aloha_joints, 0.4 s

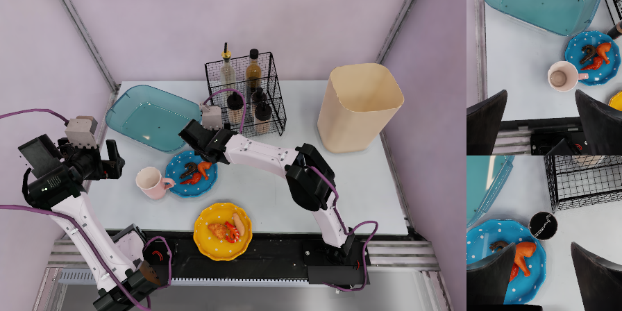R joints 59 120 100 -36 39 42, 337 82 136, 78 7 -63, 7 -100 -2, 70. L joints 38 47 72 -70 33 28, 186 354 290, 81 -7 -58, -8 -100 1, 86. Camera -198 -23 943, 52 4 -86, 1 -100 -4
[0.661, 0.822, 1.253, -1.224, 0.570, 0.482, 1.00, 1.031, 2.086, 1.753, -0.621, 0.687, 0.732, 0.82]

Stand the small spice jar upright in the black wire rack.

[0.661, 0.822, 1.253, -1.224, 0.570, 0.482, 1.00, 1.047, 2.126, 1.792, -0.672, 0.741, 0.770, 0.82]
